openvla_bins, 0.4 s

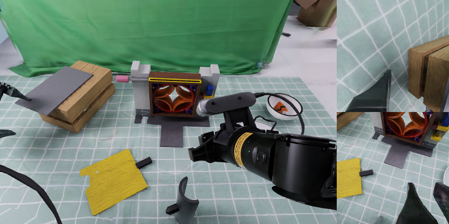R 89 56 422, -23 0 97, 95 -21 23, 31. L -421 8 561, 24 16 96, 38 -92 6, 96. Camera 517, 3 -68 -73

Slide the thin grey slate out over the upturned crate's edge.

188 124 131 113 151 135 83 128 96 105 141 118 130 235
